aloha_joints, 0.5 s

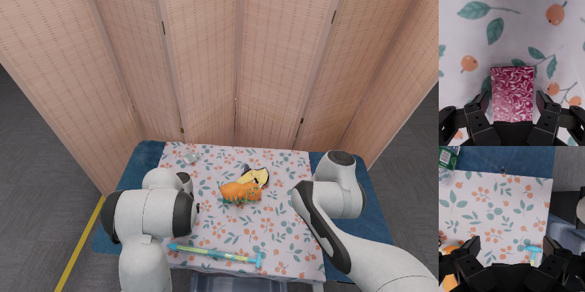R joints 0 -40 0 -153 0 113 46, 331 -254 301, -2 0 -100, -100 3 2, 85. L joints -10 18 10 -145 4 162 127, 451 259 16, -1 7 -100, -6 100 7, 65. Camera -67 51 1134, 66 4 -75, 3 -100 -2
[-0.172, 0.314, 0.166, -2.536, 0.069, 2.835, 2.212, 0.76, -0.007, -0.695, -0.003, -2.673, -0.001, 1.965, 0.800, 1.00]

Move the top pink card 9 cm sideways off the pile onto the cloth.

[-0.167, 0.295, 0.166, -2.541, 0.070, 2.825, 2.217, 0.54, -0.007, -0.695, -0.003, -2.673, -0.001, 1.965, 0.800, 1.00]
